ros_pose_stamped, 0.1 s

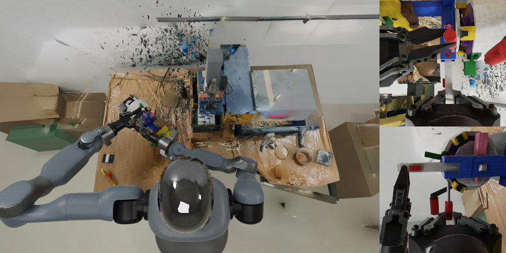R 405 300 202, 52 85 -12, -10 -8 -99, 15. L 466 240 273, 67 -70 -26, 73 69 1, 14. Camera -16 -15 1283, 36 1 -93, -1 -100 -1
right_pose: {position: {x: 0.4046, y: 0.3004, z: 0.2022}, orientation: {x: -0.715, y: 0.221, z: -0.165, w: 0.642}}
right_gripper: {position: 0.0147}
left_pose: {position: {x: 0.4659, y: 0.2396, z: 0.2730}, orientation: {x: 0.318, y: 0.726, z: -0.236, w: 0.562}}
left_gripper: {position: 0.0138}

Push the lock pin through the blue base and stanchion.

right_pose: {position: {x: 0.4038, y: 0.2984, z: 0.2029}, orientation: {x: -0.707, y: 0.243, z: -0.178, w: 0.640}}
right_gripper: {position: 0.0000}
left_gripper: {position: 0.0000}
